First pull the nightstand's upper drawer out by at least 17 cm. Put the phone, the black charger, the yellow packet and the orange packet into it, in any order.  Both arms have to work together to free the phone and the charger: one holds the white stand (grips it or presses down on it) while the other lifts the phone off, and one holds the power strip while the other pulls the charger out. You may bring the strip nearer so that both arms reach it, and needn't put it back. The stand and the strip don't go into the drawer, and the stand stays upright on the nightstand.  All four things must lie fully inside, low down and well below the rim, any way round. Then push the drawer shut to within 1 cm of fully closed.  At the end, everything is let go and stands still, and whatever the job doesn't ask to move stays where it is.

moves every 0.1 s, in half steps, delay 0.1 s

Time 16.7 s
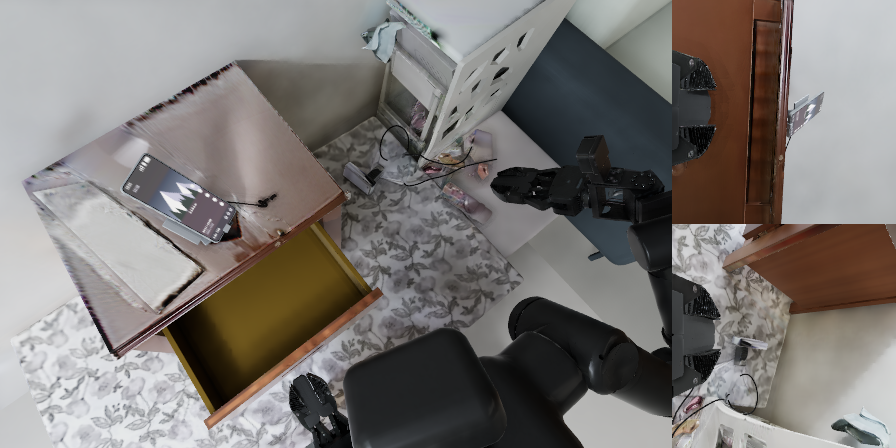C571 R583689341432561541552502585000e647674243 L481694241446478581583497555000e488674121

L501540493487498500500
L501540493487498500500
L501540493487498500500
L499528494490500500500
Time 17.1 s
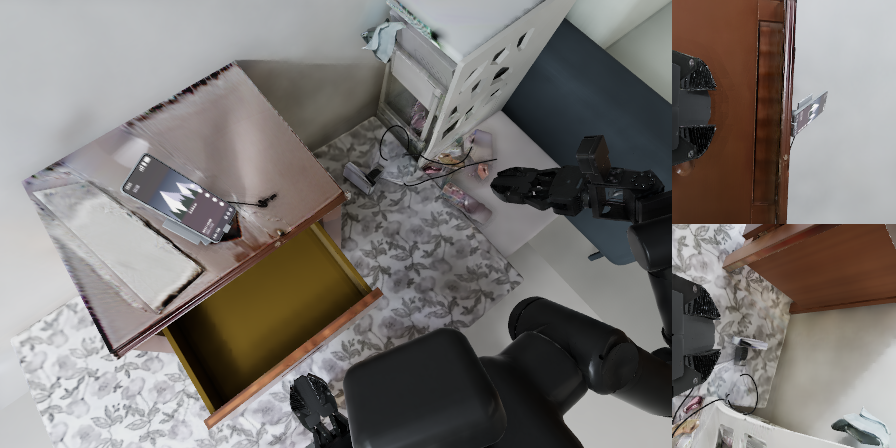C571 R583689341432561541552502585000e647674243 L481696241445480581583498556000e488674121

L500516497493500499500
L500510497
L498504499
hold
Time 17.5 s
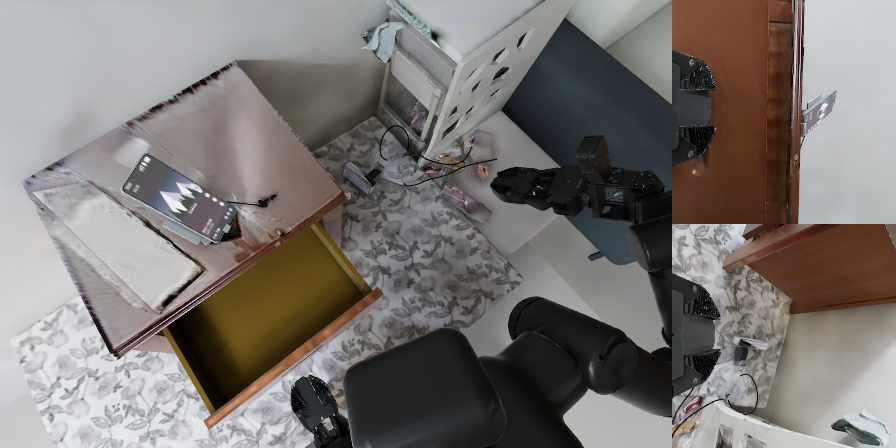C571 R583689341432561541552502585000e647674243 L481699240445483582583500556000e488673121

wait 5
L502494501499504504500e498492496
L506482502494518511500e489464484
L516468505487532520500e477432474
L529460505483544525500e466410471
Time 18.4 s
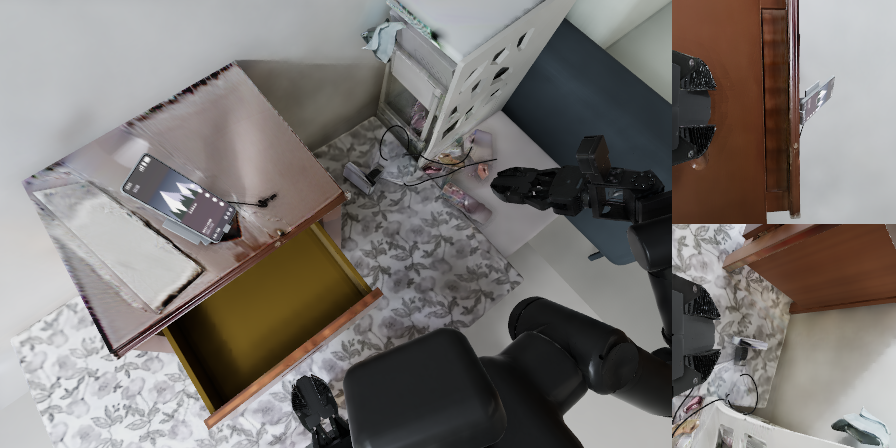C571 R583689341432561541552502585000e647674243 L483697241454483587588507547000e486668119

L548460504483550525500e462406478
L553468500484546521500e463420486
L538478499490530513500e472446494
L514492498496512505500e488478499
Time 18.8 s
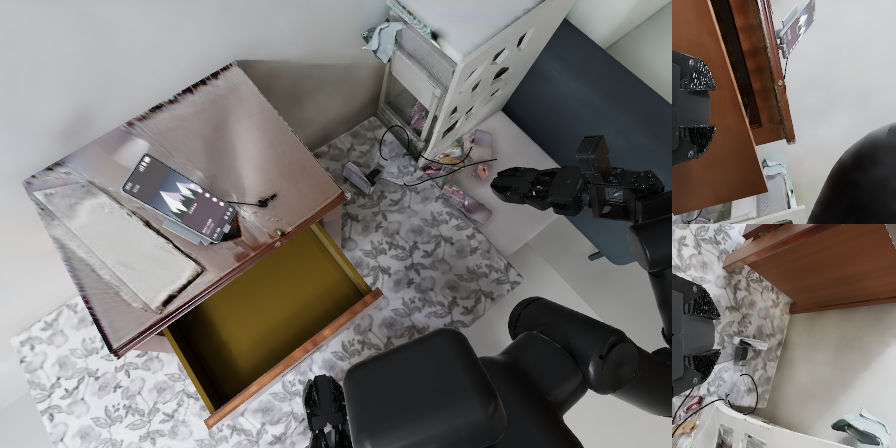C571 R583689341432561541552502585000e647674243 L492690243487488598596525515000e480652115

hold
hold
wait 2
L502496504502504504500e496504502
L509484517507516513500e475516506
